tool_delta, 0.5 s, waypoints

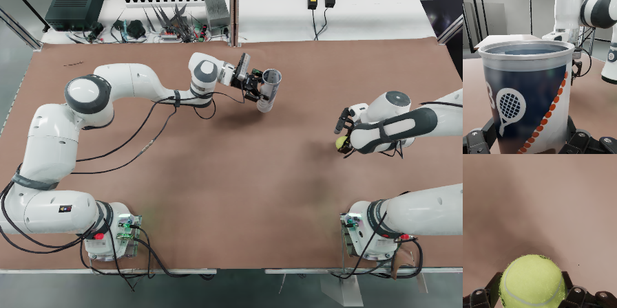R 505 893 380, 0 100 -1, 49 1 87, 68. L 159 760 576, 94 25 -24, -25 0 -97, 74. Camera 936, -1 94 35, 100 1 0

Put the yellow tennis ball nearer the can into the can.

R629500323499501499460 L500500500500500500460
